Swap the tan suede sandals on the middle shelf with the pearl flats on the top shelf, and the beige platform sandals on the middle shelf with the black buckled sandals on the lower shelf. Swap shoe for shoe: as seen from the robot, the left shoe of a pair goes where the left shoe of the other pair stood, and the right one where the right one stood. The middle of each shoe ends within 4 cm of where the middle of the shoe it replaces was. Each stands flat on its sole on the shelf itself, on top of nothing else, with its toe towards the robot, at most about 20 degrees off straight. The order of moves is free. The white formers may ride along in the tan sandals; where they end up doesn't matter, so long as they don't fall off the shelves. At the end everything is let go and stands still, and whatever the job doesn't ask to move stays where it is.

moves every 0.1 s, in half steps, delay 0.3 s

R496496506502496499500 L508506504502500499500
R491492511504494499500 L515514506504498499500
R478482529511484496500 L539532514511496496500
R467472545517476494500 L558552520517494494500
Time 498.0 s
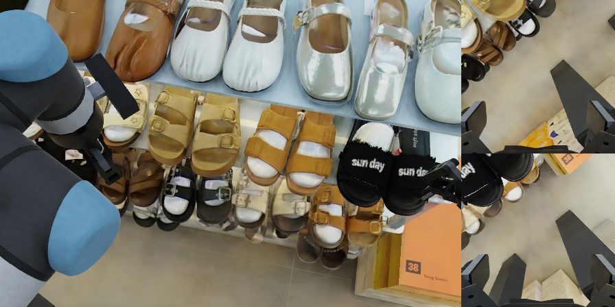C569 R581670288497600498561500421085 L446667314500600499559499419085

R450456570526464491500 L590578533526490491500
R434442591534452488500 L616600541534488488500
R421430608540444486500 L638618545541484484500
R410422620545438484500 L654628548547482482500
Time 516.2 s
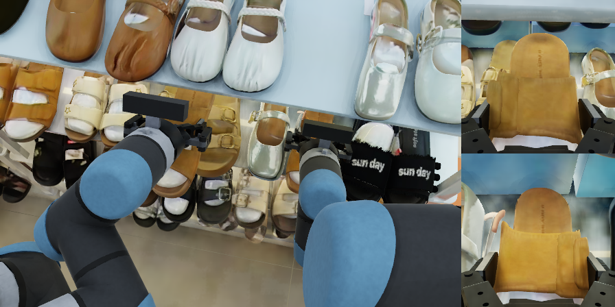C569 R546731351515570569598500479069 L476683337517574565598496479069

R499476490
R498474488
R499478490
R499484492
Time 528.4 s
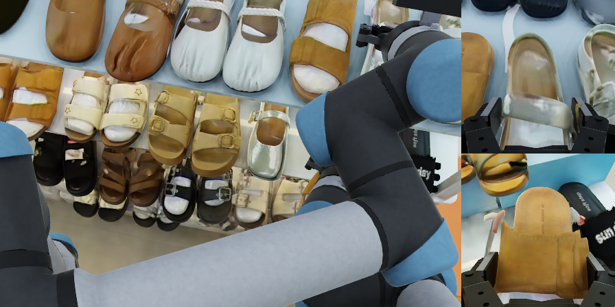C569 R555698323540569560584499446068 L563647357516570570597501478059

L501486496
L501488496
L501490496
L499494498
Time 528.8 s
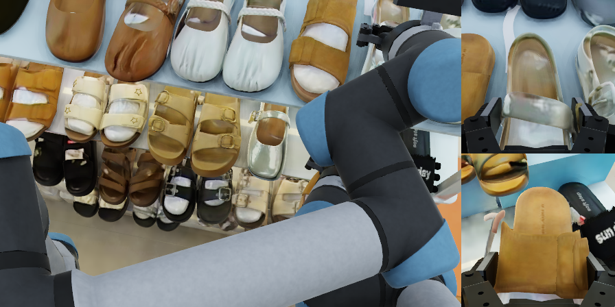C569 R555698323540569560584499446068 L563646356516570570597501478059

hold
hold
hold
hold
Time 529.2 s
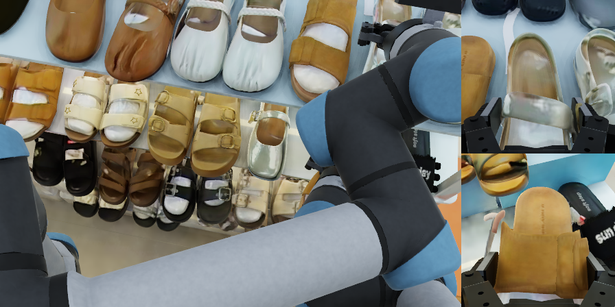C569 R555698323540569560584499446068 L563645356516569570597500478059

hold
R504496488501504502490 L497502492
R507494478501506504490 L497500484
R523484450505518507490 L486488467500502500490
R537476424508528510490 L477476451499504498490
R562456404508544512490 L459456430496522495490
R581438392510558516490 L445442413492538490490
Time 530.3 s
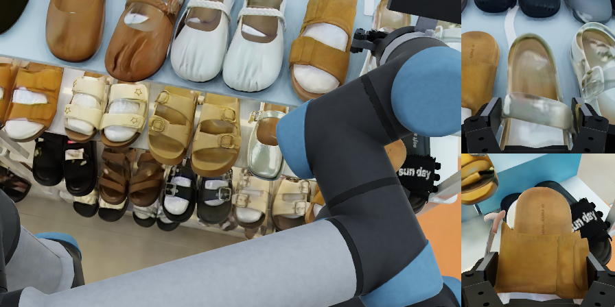C569 R563691310547570555571507430068 L557639346525570567595497468059

R570370457478552510490 L407508390502592489490
R558360459474548509490 L404524387507592489490
R538348457468542500490 L406548376509590489490
R522338454466534495490 L411566364511586490490
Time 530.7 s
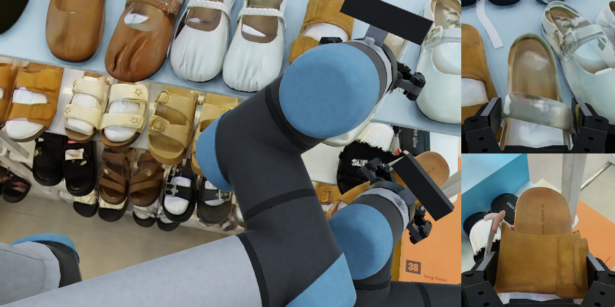C569 R573678304554575538551507414068 L548635334550570551578490438059

R498332463468520486490 L424592365508574493490
R478328472471506483490 L435614372505560496490
R451332492476486481490 L450648405499534504490
R428338512481470483490 L461676437493512511490
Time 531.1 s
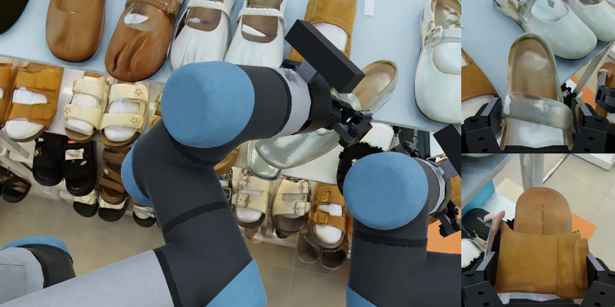C569 R577660299559579519536496407068 L537641319568566531549490414059

R403362538489450491490 L477702483489484517490
R383384559495436498490 L487720517484462522490
R369420581501422508490 L499730551486440526490
R360450597505412515490 L508734573486424528490
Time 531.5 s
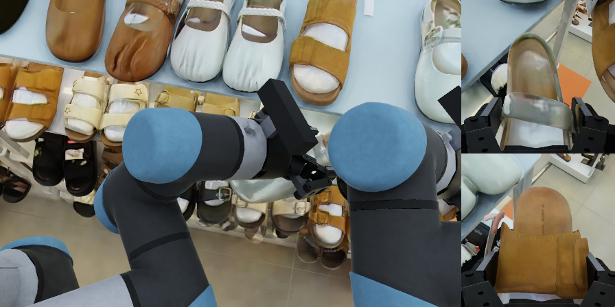C569 R571640298563576516542485410068 L531659308571567522538490408059

R377480608511410519490 L517724587492414526490
R396500614515410520490 L524712593498408524490
R443518623520416516490 L534694605507404519490
R486530632525424510490 L543682612513400514490
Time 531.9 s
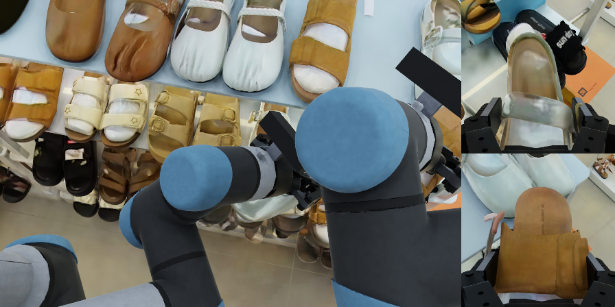C569 R556631308551578536569488429068 L532686315556576533561490422059

R525536627527436504490 L549648612521408505490
R549536618527448499490 L552620609527416499490
R553532592522462497490 L545586586526436495490
R548526570515474495490 L536558568523452494490
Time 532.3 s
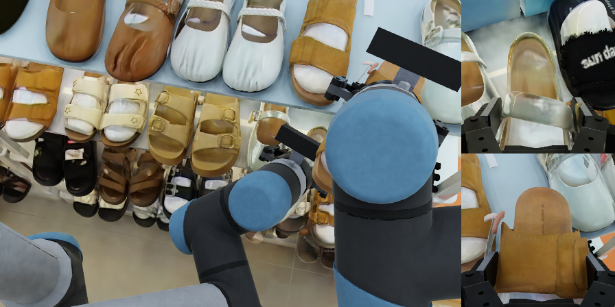C569 R549632323529577557589499455068 L536709328531579553588497452059

R534520543509484497490 L525536542516470497490
R522514526505490496490 L515522525509482497490
R513512514 L508512512506492498490
R507510508 L504508505
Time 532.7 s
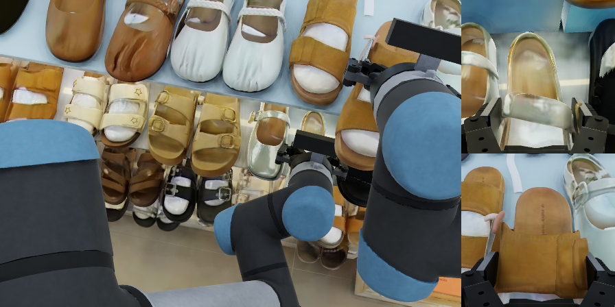C569 R555635334521571567595501470067 L541718338517572567597500476059

R504510505 L503506501
R503510503 L503504501
R503508501
R502506499
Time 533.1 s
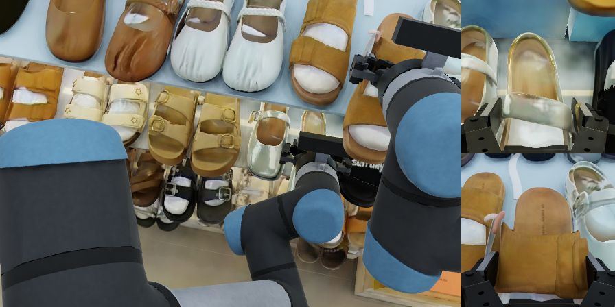C569 R556636336520570569596500472067 L542719340515570570598499480059

hold
hold
hold
hold
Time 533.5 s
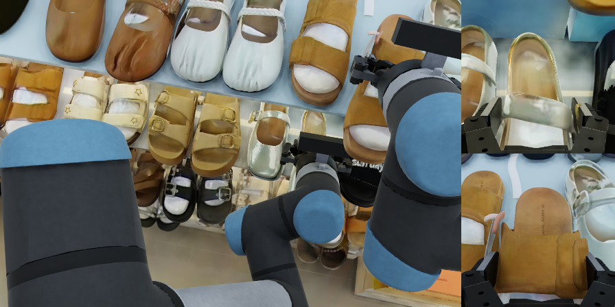C569 R556637336520570569596500472067 L542720340515570570598499480059

hold
R501506510499500503490 L501508508
R503514520 L502518518
R509528537 L505532534
R514536552499500504490 L508544548
R517542562 L509550558
R519544567 L511552564
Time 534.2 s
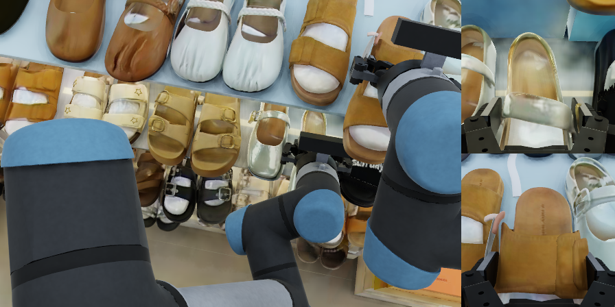C569 R556638337519571568596500472067 L543721341515570570598499480059

R518540564 L511548562
R516536558 L509542556
R514530548 L506536547
R511524538 L505532539
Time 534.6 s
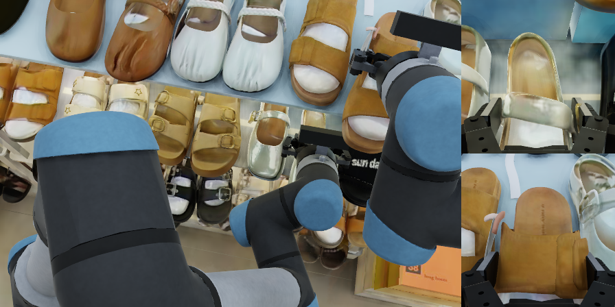C569 R558644344518571568596502472067 L544727348515570570598499480059

R507516527 L503522527
R507508519 L501516516
R504502511 L499508511
R503500508 L498504507
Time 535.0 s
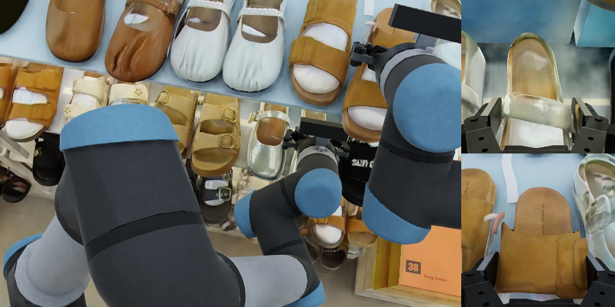C569 R560648349518571568596502472067 L545731353515570570598499480059

R502500506 L497502503
R501502504 L497502503
hold
hold
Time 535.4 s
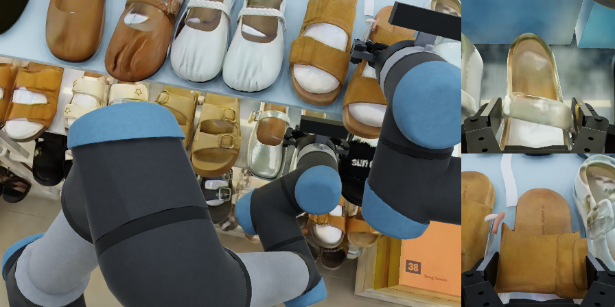C569 R560648350518571568596502472067 L546732354515570570598499480059

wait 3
R501502502499500498514 L499502498498500501514
R501500502499500498513 L499500498498500501514
R501500502500500500513 L499500498498500501514
R501500502500500500513 L499500498498500501514
R499494496498500501509 L497492492500500500512
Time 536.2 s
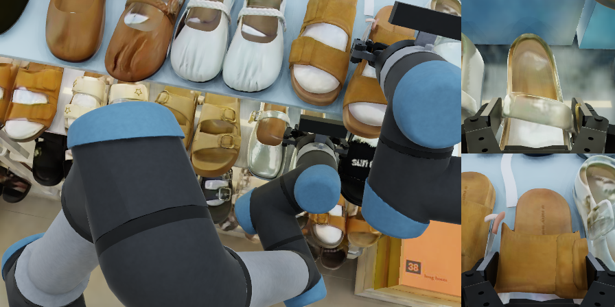C569 R560648350518571568596502472067 L545732354515570570598499480059

R497486492 L498484488
R493462475 L495460472
R488436460 L491438456
R482418447502500499500 L469422447
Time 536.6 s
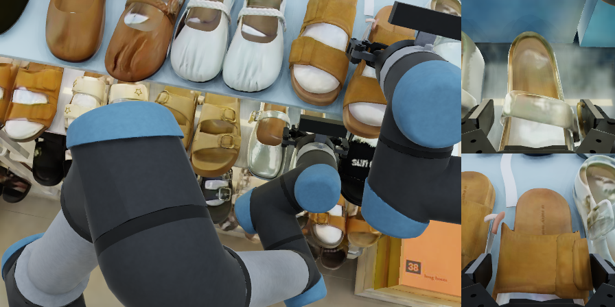C569 R560648350519571568596502472081 L545732354515571569598499480073

R475408441504498499500 L448412442
R463416449506498498505 L405418450501500502513
R453426457508496499505 L368428461501502504513
R443442471510494499505 L329442477501500504513
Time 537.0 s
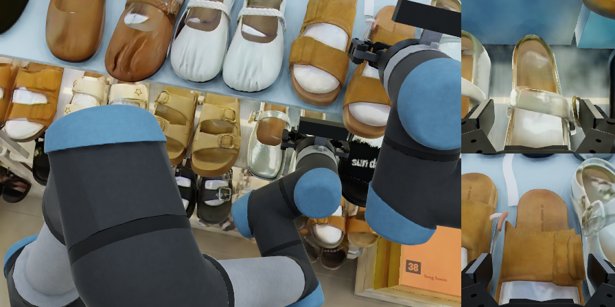C569 R559642346519572567596501472080 L543725349515571569598499480072

R437454482511492501505 L301454488501500504513
R435464491511492501500 L287462497
R435472495511492501500 L283466503500496500500
R441476499511494501500 L305470506
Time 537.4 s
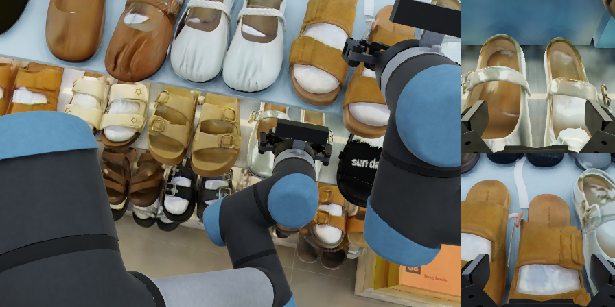C569 R554634341518570569597502474085 L526717345513571569598501480085

R447480499511494501500 L327472509499494498500
R458484502509496501500 L369478507
R468488500506496500500 L403482506
R479492501 L440486504
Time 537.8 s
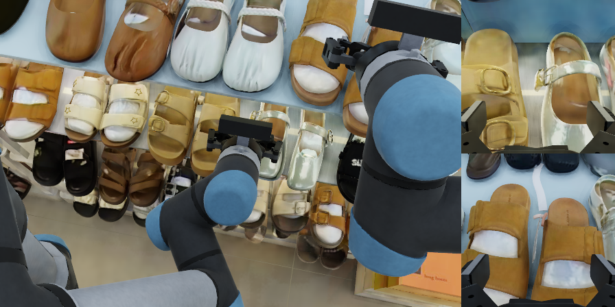C569 R546632341515567573597503477085 L501713346512571569598502481085

R487496500 L465490504
R494496500 L482492502
R496498499 L492494501
L496496499
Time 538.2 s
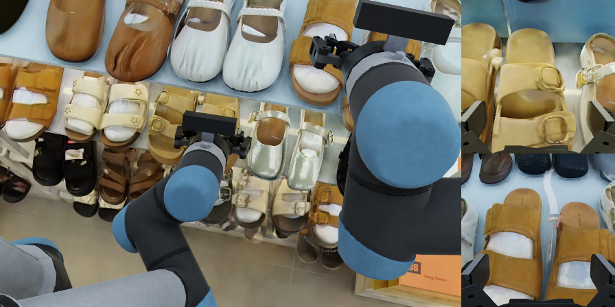C569 R543631341514565574598503478085 L490711346511571569599501483085

hold
hold
hold
hold
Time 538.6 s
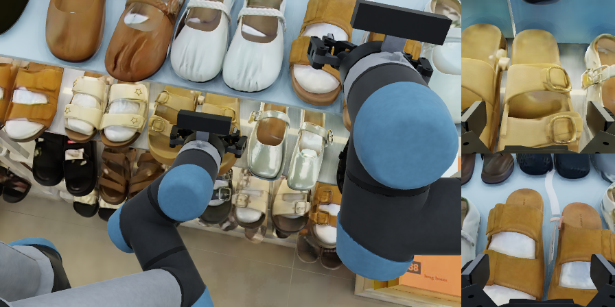C569 R542630341514565575598503479085 L489711347511571569599501483085

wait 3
L504506511
L506512523502498499500
L509526544
L512540559
L512550566
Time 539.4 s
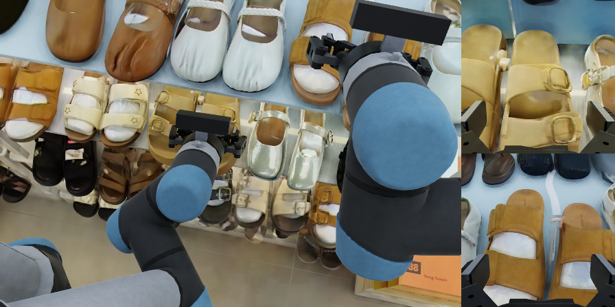C569 R542630341514565575598503479085 L489711347512571570599501483085

L513556568
L510554560
L509548552
L506540542
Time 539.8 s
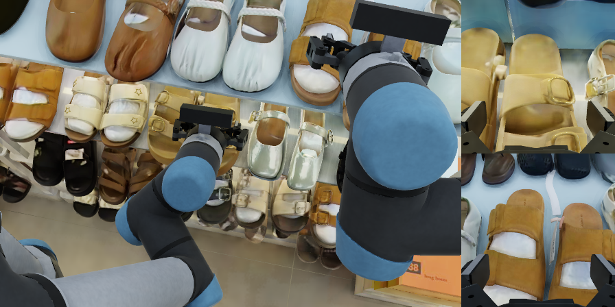C569 R542630341514565575598503479085 L490715354511570570599501484085

L505534534
L504524524
L503516516
L501510510499500498460
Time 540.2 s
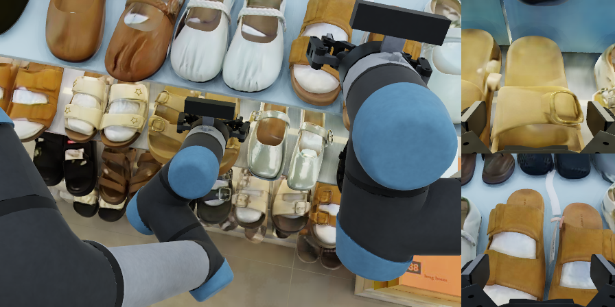C569 R542630341514565575598503479085 L491721360511570570599501484085

L501506504500500500460
L501502502500500500460
hold
L499500498500500500460
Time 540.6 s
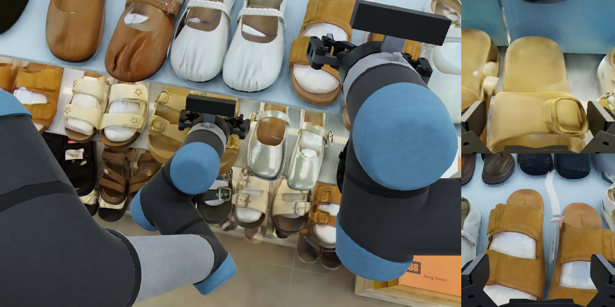C569 R542630341514565575598503479085 L492723361512570570599500484085

L498496494500500500460
L498492494500500500460
L497488492498500501460
L497480491
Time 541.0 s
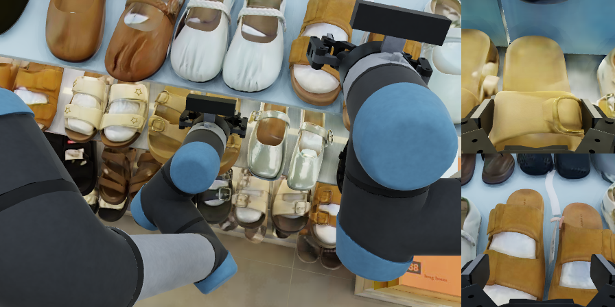C569 R542630341514565575598503479085 L492723362512570571599500484070

L497472491
L498470488
L497470486
L498478488
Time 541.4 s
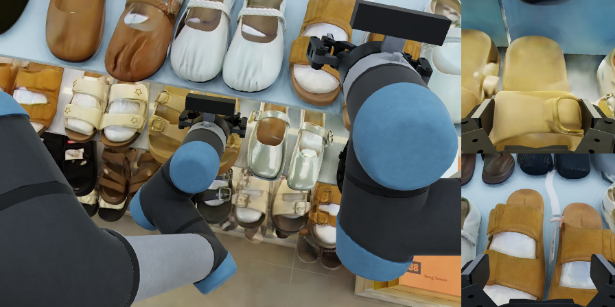C569 R542630341514565575598503479085 L491721361511570570599500484070

L499484490
L499490492
L498492494
L499494496
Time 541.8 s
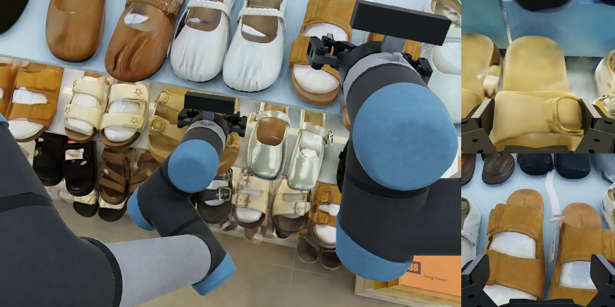C569 R542630341514565575598503479085 L491719360511571570599500484070

L499496496
L499496496
L499498498
L499498498
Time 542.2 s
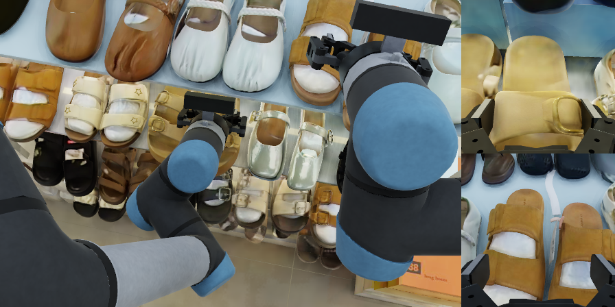C569 R542630341514565575598503479085 L491718360511571570599500484070

hold
hold
hold
hold
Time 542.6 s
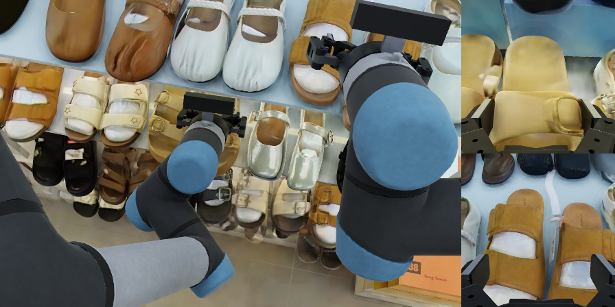C569 R542630341514565575598503479085 L491718359511571570599500484070

R494506496 L500500494
R489514491499498498500 L498498488
R471534476499494496500 L499490466499504496490
R453552463497490492500 L499484449497506491490
R430582444494484489500 L495472424489522481490
R411606431493480486500 L489462402482536472490
R404626430493480486500 L475460392479554471490
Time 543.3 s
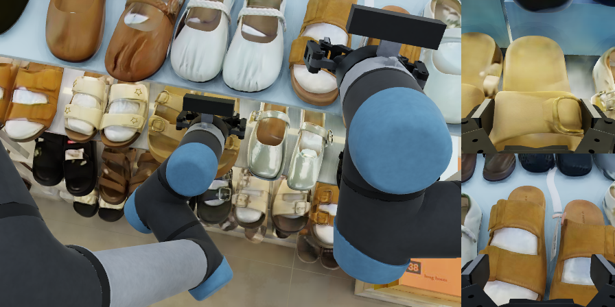C569 R540633339514565574598502480085 L491717357512571570599500483069

R401638433493480486500 L461458387479568471490
R406644443492482488500 L450466390483578476490
R413646456492486490500 L442474393486584479490
R420650470491488493500 L436486395491588480490
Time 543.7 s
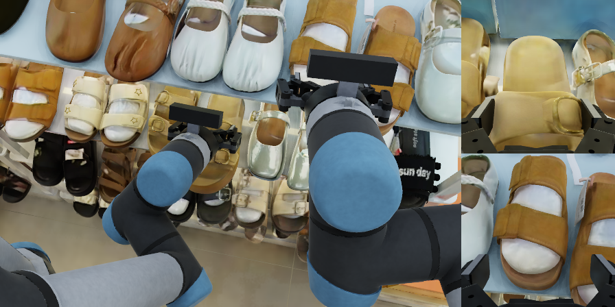C569 R530646332512567574599496488085 L489713346530574561594488468069

R425654479492490494500 L434498396493588481490
R427664489490492497500 L429522398493586479490
R427672496490494497500 L424542397492582477490
R426688500489494498500 L410580411488568479490
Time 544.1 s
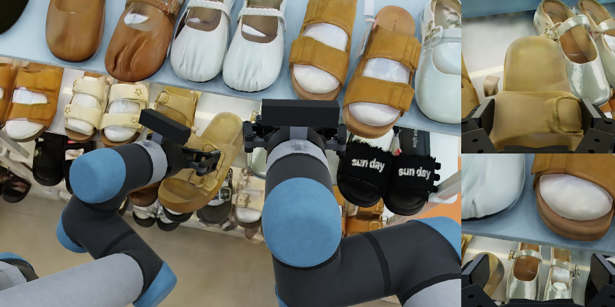C569 R520663327510569572600492494085 L482711333554574540576478439069

R423700503489496499500 L396614426487554481490
R426706506489496499500 L377640458490530491490
R427708508490498501500 L363658484495510498490
R431706509490498501500 L348658519505488507490
